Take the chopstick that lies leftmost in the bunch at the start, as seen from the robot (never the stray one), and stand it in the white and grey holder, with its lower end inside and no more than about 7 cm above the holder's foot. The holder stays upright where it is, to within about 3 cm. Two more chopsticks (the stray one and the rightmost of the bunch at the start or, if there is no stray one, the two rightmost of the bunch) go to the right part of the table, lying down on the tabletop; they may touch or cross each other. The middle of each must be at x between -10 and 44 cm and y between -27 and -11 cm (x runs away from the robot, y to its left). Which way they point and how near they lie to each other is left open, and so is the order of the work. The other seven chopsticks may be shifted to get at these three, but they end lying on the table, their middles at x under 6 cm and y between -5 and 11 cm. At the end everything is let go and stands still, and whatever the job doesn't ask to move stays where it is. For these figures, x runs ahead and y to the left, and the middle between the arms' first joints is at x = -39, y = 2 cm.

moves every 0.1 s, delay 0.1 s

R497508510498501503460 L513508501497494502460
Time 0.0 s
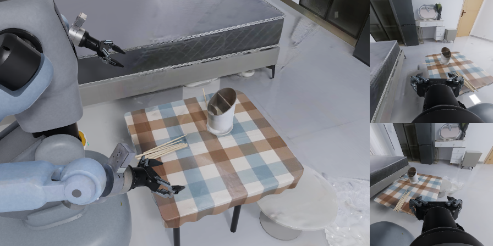C542 R491679394562559551562503422103e354636346 L436676543582556507509500400104e303640486

R493515521496501507460 L525515503494488505460
R494510522497500505460e510495484 L526509498495491502460e502503535
R495509522497500504460e513495480 L525510495496493503460
R491517523495500507460 L527518498494489506460
R493511521497500505460 L521517495496492506467e508489570
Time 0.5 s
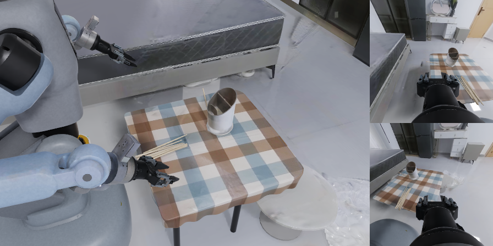C542 R489686403558568545559504419036e362633337 L448681546576562519530492405036e306642502

R489514520496499506475e550467444 L523518497495491506482e523503559
R489517524495501508488e570469443 L529519499494488505493
R489514520495499506500 L524512499496492503500
R491513521496499506500 L526512497495492503500e537521525
R492516523496501507500e570499481 L528516502494488505500e549528523
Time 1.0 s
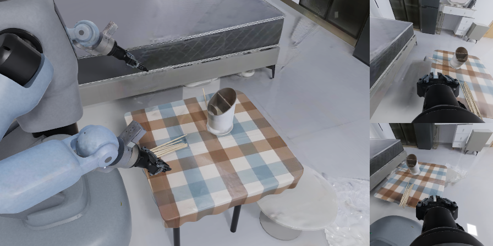C542 R485692411551576539557504418012e384624317 L458689546567570525546487412019e317646523

R494511519496499505500e557499487 L525511501496492503500
R494512519496499505500 L527511500496491503500
R494516522495501506500 L529517502494488505500e554530502
R496512520497500505500e546513506 L527511499495491503500e543515513
R496511520497499505500e545514510 L525511503496491503500
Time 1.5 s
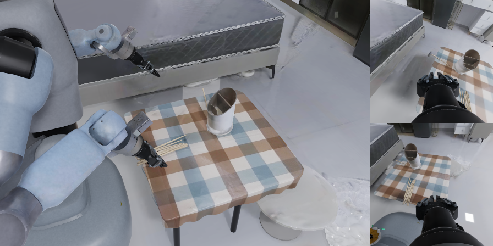C542 R481700422542585533555505417011e413630316 L471697547555578531565484425019e342660528

R495515522495501506500 L528517502495488505500
R497512519496500504500 L525513500495490503500e542510505
R497512521497500504500e533519520 L526512500495490503500e542503512
R494516522495501507500e536523527 L527516506495488506500
R497511519497501505500 L524513501495491504500
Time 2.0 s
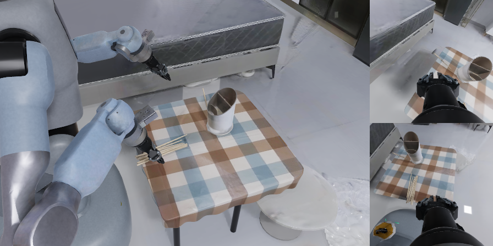C542 R478707430534590525553504416011e429638323 L481703549544584533578483440019e361665530

R498511519497500504500 L524513502496490504500e539499505
R494517522495501507500e523524533 L527517503495487505500e547497505
R496513520497501505500e525515526 L524513503496491504500
R499512518496501504500 L523514501495491504500
R494516520495501507500 L526517503494487505500
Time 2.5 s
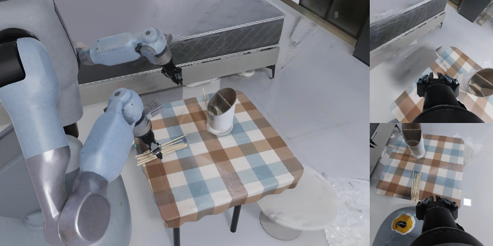C542 R476713440525595519552503414011e441649338 L493710550531589533589485457019e383665529

R495512519497501505500e523509526 L523513501495490504500e536476530
R497513517496501505500e534499524 L521511511498490505500e537475525
R495516521494501506500 L526517505495488506500
R499513518496501504500 L522512505497491505500
R500513516496500504500 L522513503496490505500
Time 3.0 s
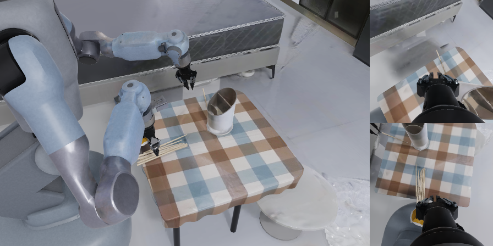C542 R472720451515598511549502413011e456651353 L506718550517594529597489478019e404656534

R494518520495501507500e535491533 L526518504495487505500
R498514516496501504500e532488528 L522513502495489504500
R502515513496501503500 L518514505495489505500e537477495
R497518514496501505500 L520516505495488505500e541472494
R497517514496501504500e515496525 L519513506497490505500
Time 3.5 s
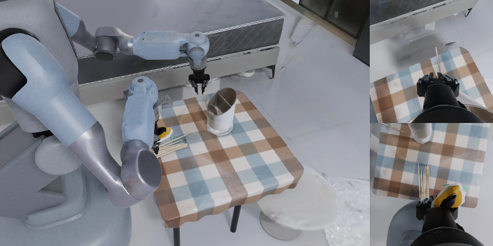C542 R469727459506600505548502412011e467649364 L516725551506597523600494496019e421649530

R500514507497501502500e518490517 L512514503497493503500
R502511506498500501500 L507515503498495502500
R500510504 L504514502499496502500
R499508505e513489509 L504510501499497502500
R499507503499500501500e518484509 L503508501e512486499
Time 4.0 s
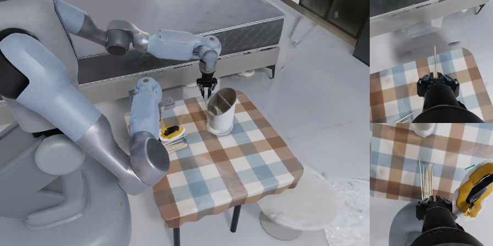C542 R467734463501600502547501412011e472647372 L522732552500598519600499507019e435640524

R502505502 L502506502e510487501
R501504502 L501505506501499501500
R499504503e512488508 L502505503
R500505503500500501500e516484509 L502505500499499501500
R503504502 L502505501
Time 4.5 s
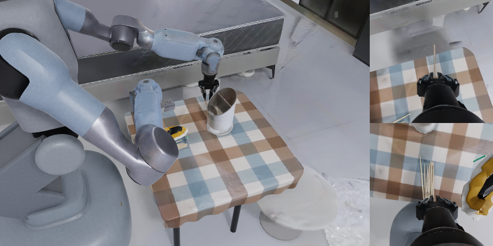C542 R467736464500600501547501412011e477642375 L524735552499598518600500508019e439635522

R502502501 L501503501
Re504496504
Re504496503
hold
hold
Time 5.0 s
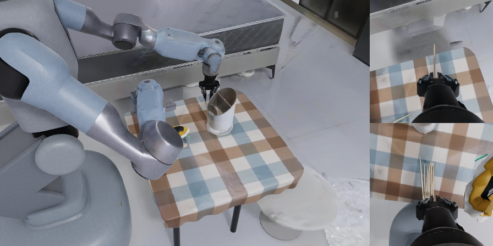C542 R468736464500600501547500412011e480639377 L524736552498598518600500509019e442632520

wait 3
R501506499 L499505501500499500500
R501511499500499500500 L498508502
R501512497 L496509503
R499509498e507492506 L497508503
R499507498e509489507 L499507501
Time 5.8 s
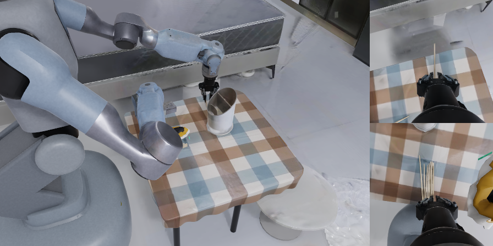C542 R468740464500600501547501412011e480639378 L524739553499598518600500510019e444631518

R503504499 L499506501
R501504499 L497505502
R500504500 L497507503
R500504500 L499507501
R499503499e505494505 L498506500
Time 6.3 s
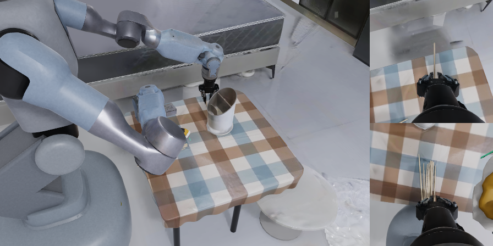C542 R469742464500600501548500412011e482637379 L524741553499598518600499509019e447628515

R498502499e505493505 L498503501
L499502501
hold
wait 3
L499501500500500498500
L499501500500500497500
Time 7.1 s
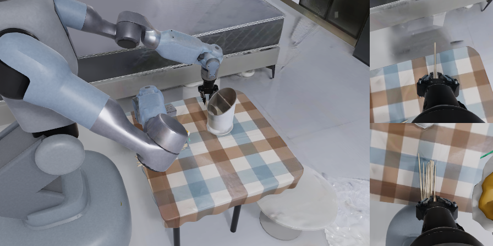C542 R468743464500600501548500412011e483636380 L524742553499598518600499510019e446629516

Le482518514
L502499497
hold
hold
hold
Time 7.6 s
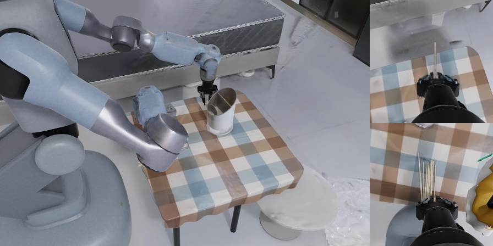C542 R468743464500600501548500412011e483636380 L524742553502598518600496509019e440635520

hold
hold
hold
hold
R500500500500499500488 L500500500500500500481
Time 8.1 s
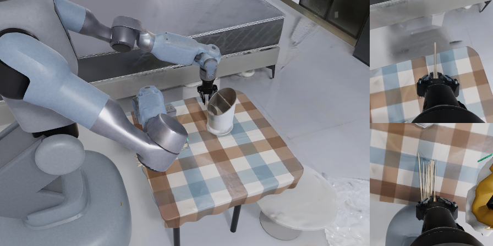C542 R468743464500600501548500412011e483636380 L523742553502598518599496509019e440635521

R500500500500499500488 L500500500500500500481
R500500500500500500494 L500500500500500500489
hold
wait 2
R500492500 L500492500
R500485500 L500485500
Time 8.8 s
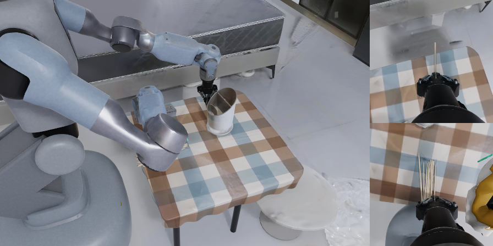C542 R468742464500600500548500412005e483635380 L523742553501598518599497510004e439636521

R502473500 L503473499
R502466500 L503465497
R502476502e509485500 L505476498
R501491501e506491502 L505491498
R501500498
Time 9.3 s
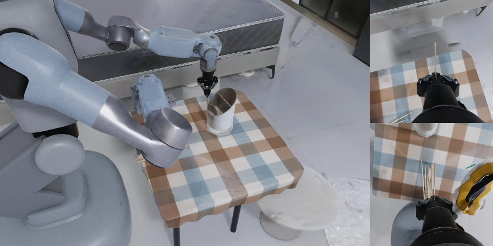C542 R468731464500600501548501412005e486630378 L523731553502598518600497509004e433639528

hold
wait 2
R504500493 L488499493500503499496
R507500488501500501496 L474499486499507498496
R508500486 L468502483499508498496
R508499486501500501496e503487485 L471500480499509497496
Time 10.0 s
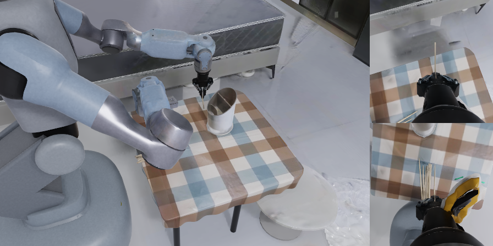C542 R470731461499600501548502412004e486628376 L516731550503598518600496504004e425644532

R507499486502500501496e503487485 L473499477498510497496e460513521
R509499485 L472500479498509498496e463508521
R507500486501500501496 L473499478500510498496
R507499487 L473499472499510498496
R508499486501500500496 L474500472498510498496
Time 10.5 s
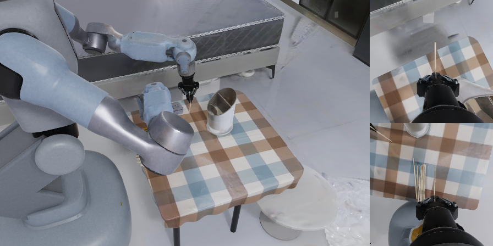C542 R474731454498600504547505412005e487624368 L503731540510599514599492489004e406650541

R507499486502500500496 L477501471498511498496
R507500485502500501496 L479500469499511497496e478496515
R507500486 L481500469499511497496e482493515
R508499486501501501496 L484500470499513498496
R508499485502501501496 L486500465498514497496
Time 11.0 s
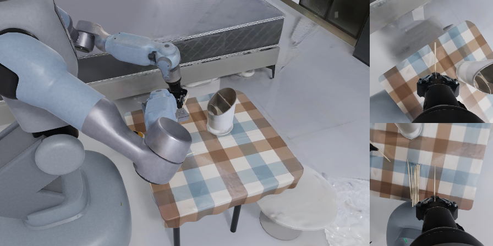C542 R477731447496600507547508412004e485620358 L492730525517598508594486470004e394651547

R508499486 L488500468498512497496
R507499487501500500496 L490501469499512498496e495495507
R508499487502500501496 L493500466499513497496e499495506
R508499486 L494499467499512497496
R509499486501500500496e499488489 L497499466498512498496
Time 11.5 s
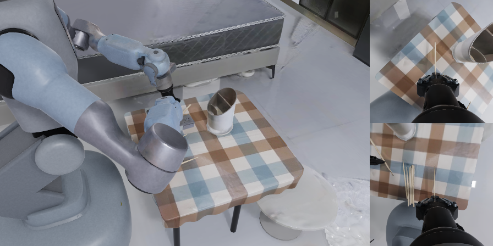C542 R481731440495599510546511412004e482617351 L488730509522597502586481453004e391650549

R509499486502500501496e499486489 L499500464498512498496
R509500485 L500500463498512497496
R509500485 L501500463499512497496
R508500485501500500496 L501500462499512497496
R508500485502501501496 L502499462498511497496e512501495
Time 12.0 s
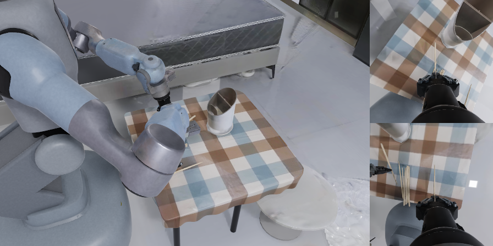C542 R485730434494599512546514412004e481612346 L487730492526596494574476437004e392652546

R508501485 L503499463498511498496e513500495
R509501485501501501496e498487492 L503499463499512498496
R509501485e499486493 L503500464499511497496
R510502484501500500496 L502501465499511497496
R508504485502500501496 L502500463498512498496
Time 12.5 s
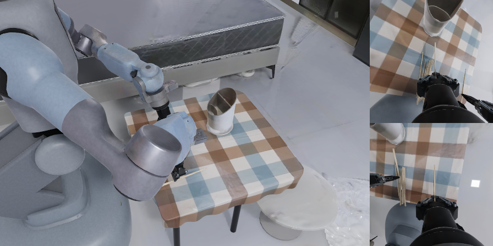C542 R489730427492599515544517412005e479608341 L489730474529595486559471425004e398653542

R508505484 L503500464498511498496
R507506485501501501496e499491496 L504500466499511497496
R506507486e500490497 L503501465499512497496
R509506485501501500496 L502501465499511498496
R507510488 L503505466499512497496e509507483
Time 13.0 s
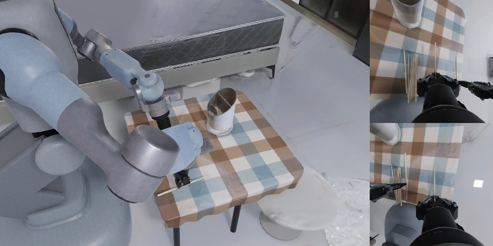C542 R492733421491598519544521412005e478604338 L490729455529593477542466416004e404655537

R504514491 L503508467498513497496e508506484
R501515493e507499508 L500510472498511498496
R502512495e508496509 L501514484500506499496
R504509495 L501516492
R503507497 L500516496
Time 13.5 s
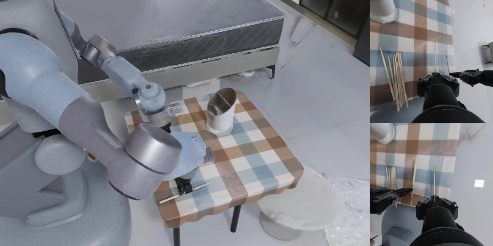C542 R494738418491598519543521412005e479604339 L491733442528591470526462411004e408657531

R501506498 L499514496
R500506498e506496507 L500511496
R500505498e507494508 L500509496e505498499
R502503498 L500508497e506497501
R502503498 L500507498
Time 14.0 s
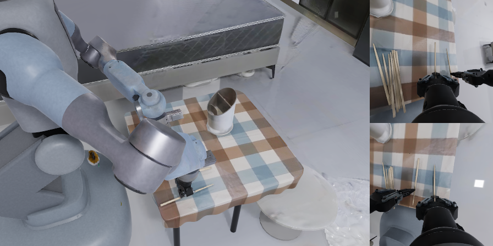C542 R494741417491598519543521412005e481602342 L491739440528591470526463411004e409658528

R501503499 L500507498
R501503499e506495507 L501507497
R500503499e507494508 L500505498
R502501499 L500503499
hold
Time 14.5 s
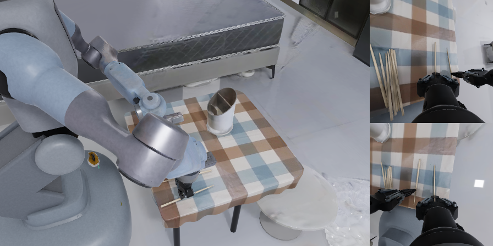C542 R495742416491598519543521412005e482601344 L491741439528591470526463411004e410658528

hold
hold
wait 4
R500500500500500500514 L500500500500501500514
R500500500500500500512 L500500500500501500511
R500500500500500500509 L500500501500500500509
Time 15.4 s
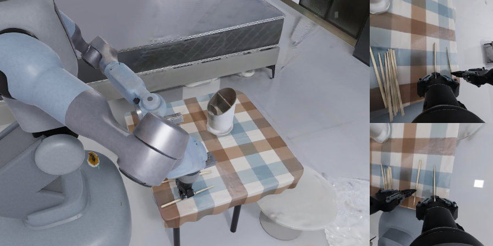C542 R495742416491598519543521412010e482601344 L491741439528591470525463411009e410658528

hold
hold
hold
hold
R500483498 L499480507
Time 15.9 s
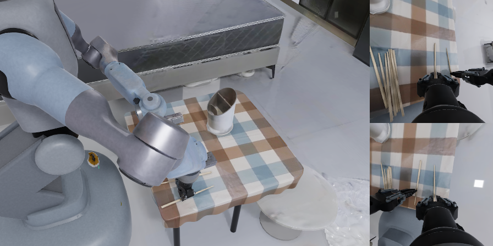C542 R495742416491598519543521412015e482600343 L491741439528591470525463411014e410657528

R501466496 L499459513
R503464494501499497500 L503462523502498501500
R502470493501498494500 L503477530505496504500
R500476490501498494500 L500488533506495506500
R501478489501497493500 L502492534505495506500
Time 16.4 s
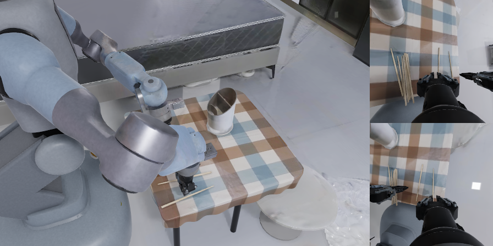C542 R496728413496598519545519413015e476594335 L489730450524594476531469410014e410654534

R503479486501497492500e481485479 L502498536505495506500
R502479486501498492500e479486479 L502501539506495505500
R502479485501498491500 L501501539506496505500
R502480484501497490500 L501501538505496506500e507484514
R502481484501498491500 L502501538505495506500e509482515
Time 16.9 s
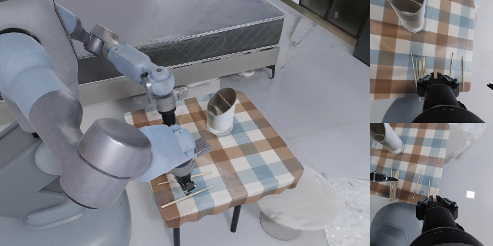C542 R499718405511597521552512415015e465588324 L489730467515598486540481410014e411650538

R503481485502498491500 L502503541507495505500
R503481485502497491500 L500504538506495505500
R501484486501498493500 L499504533505496505500
R500489491500499495500 L500502524504497504500e511482510
R500490492501499496500 L501505517503498503500e512481510
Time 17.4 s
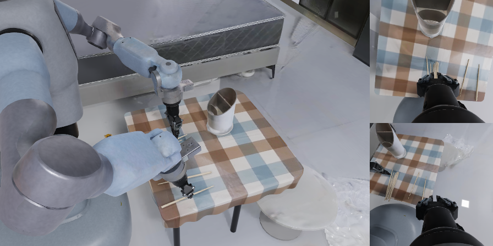C542 R501710397524594523556506417015e449587314 L488731484506600495548493412014e413644543

R501490492501498496500 L502508517503499502500
R501491492500499496500 L500510515502498502500
R501492494500499496500 L499509512
R501494495500499497500 L499507509501499501500e507488505
R501495496 L499506508e509486505
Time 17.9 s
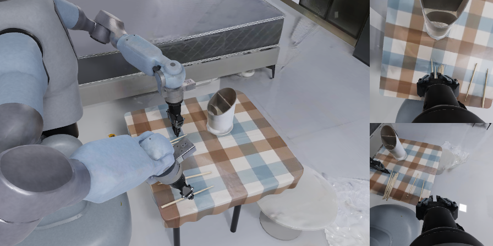C542 R502706393531592524558502419015e440587310 L488735490503600498550497414014e417639546

R501495497501500498500 L501504509502499501500
R501495497 L500504507
R500496497500500498500 L500504506
R500496497 L500504504501500501500e507492501
R500497497500499498500 L499503504e508490502
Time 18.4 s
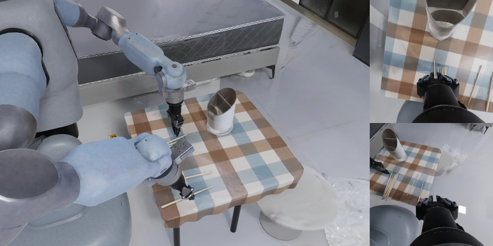C542 R503704392533591525559501419015e436587308 L488737493502600500551499414014e418636547

R500498498 L501501503
hold
hold
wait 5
L501504499500499501500
L501508499500498501500
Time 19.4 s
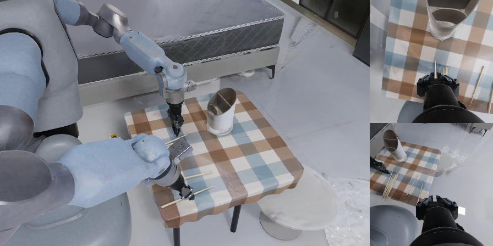C542 R503703391534590525559500419015e434588308 L489737494501600501551500414014e420634547

L501509499
L499508500500498501500
L500507500
L499507500e505495500
L499507500e505494500
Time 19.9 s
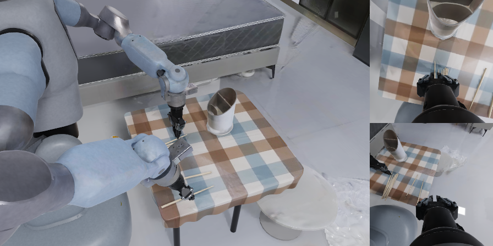C542 R503703391534590525559500419015e434588308 L489741493500600500554500416014e421635545

L500506503
L500503501
hold
hold
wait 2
L500501500500501500486
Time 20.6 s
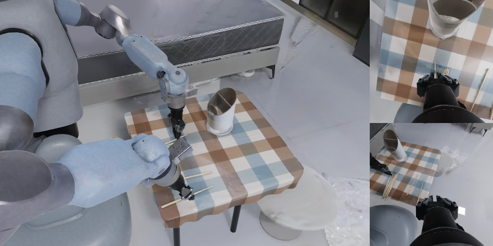C542 R503703391534590525559500419015e434588308 L489743494500600500554500416014e423634545

L500501500500501500486
L500500500500500500492
hold
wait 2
L500493500
L500485500
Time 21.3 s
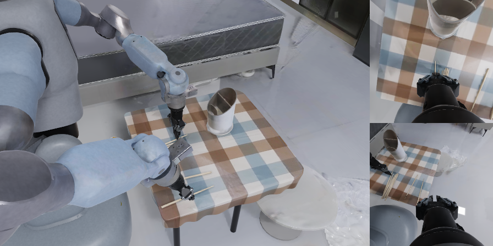C542 R503703391534590525559500419015e434588308 L489742494500600501553501415004e423633546

L502472500
L503463501
L503475500
L503490499
hold
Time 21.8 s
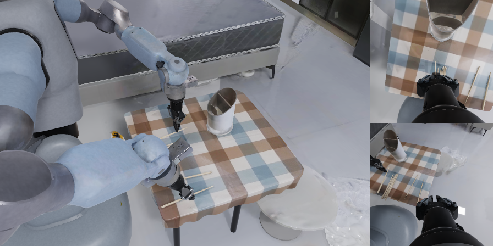C542 R503703391534590525559500419015e434588308 L489732494500600501553500415004e422630549

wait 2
L510486504502502493497
L520473508504505485497
L524466507504507482497
L522466506504508482497
L522466506504508482497
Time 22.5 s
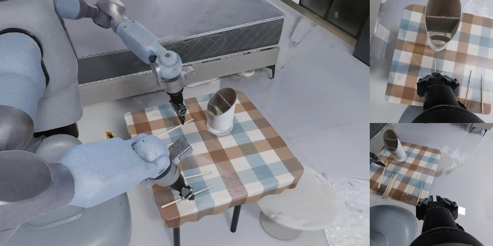C542 R503703391534590525559500419015e434588308 L498720498523597506546494411004e418626554

L522467506504507482497
L522467506504507482497
L521467507504507483497
L521467507504507483497
L522467507504507483497
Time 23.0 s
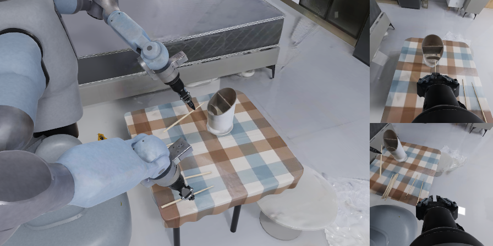C542 R503703391534590525559500419015e434588308 L511703502554584509532489406004e411621561

L521468507505506483497
L522468508505506482497e483501508
L521469507504507483497e481503507
L520470509503506483497
L522467509504506482497
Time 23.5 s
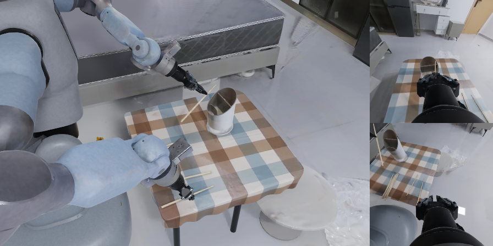C542 R503703391534590525559500419015e434588308 L523686506579561507517489402004e404619565

L521469508505506483497
L521470508505506483497
L522470511505506483497
L522471513505506483497e488504502
L522470513505506483497e490506501
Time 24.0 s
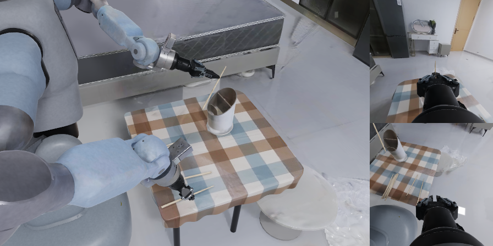C542 R503703391534590525559500419015e434588308 L533670509594535501504493400004e400618568

L522471513504505483497
L523469513504505483497
L514483510503503491497
L506496505
L502499500
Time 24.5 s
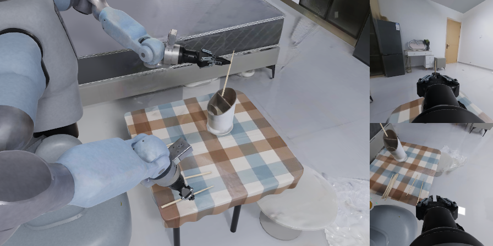C542 R503703391534590525559500419015e434588308 L542658513599512494494500400004e398619568

L501499500
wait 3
L499514500
L497529500
L495537501
L494538501
L494538501e496522491
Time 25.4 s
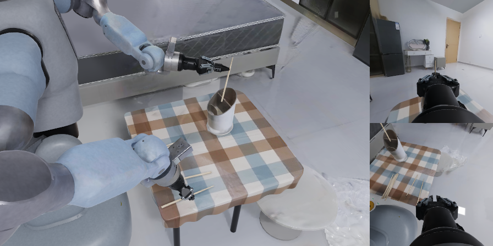C542 R503703391534590525559500419015e434588308 L541668513599511494494500400004e398624565

L494538500e495522490
L495537502
L496534502
L495534502
L496523501
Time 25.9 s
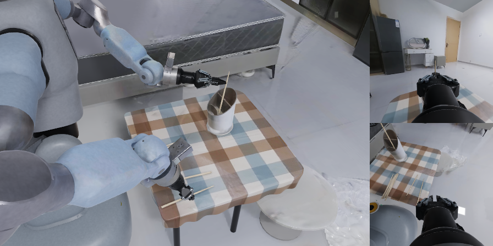C542 R503703391534590525559500419015e434588308 L539683513599511494494500400004e398631562

L497518501
L497516500e497512493
L496519500e496513493
L497516501
L498511501
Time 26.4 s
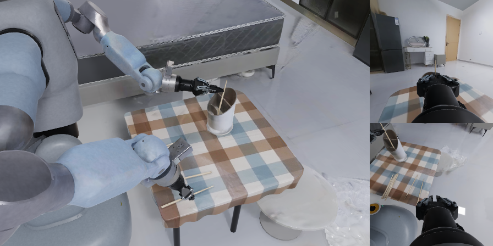C542 R503703391534590525559500419015e434588308 L538692513599512494494500400004e397636559

L498509500
L499508500
L499508499
L498508500
L497509499e495508495
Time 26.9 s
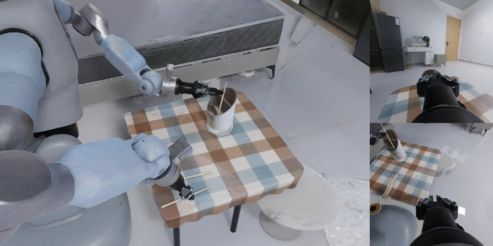C542 R503703391534590525559500419015e434588308 L538695514599512494494500400004e397638557

L498507499e495508496
L499504500
hold
hold
hold
